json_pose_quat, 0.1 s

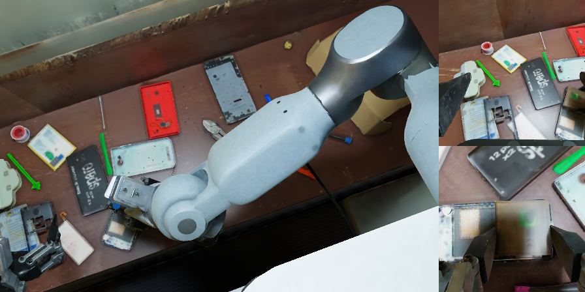R 298 178 19, 27 34 -90, 78 -63 0, 53. L 302 325 208, 78 -24 -58, -28 -96 1, 101. Camera 116 59 1029, 22 -8 -97, -35 -94 0
{"right": {"position": [0.298, 0.178, 0.019], "rotation": [0.096, -0.880, -0.420, -0.201], "gripper": 0.053}, "left": {"position": [0.302, 0.325, 0.208], "rotation": [0.071, 0.880, -0.124, 0.453], "gripper": 0.101}}

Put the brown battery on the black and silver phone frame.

{"right": {"position": [0.296, 0.179, 0.016], "rotation": [0.097, -0.879, -0.421, -0.201], "gripper": 0.043}}
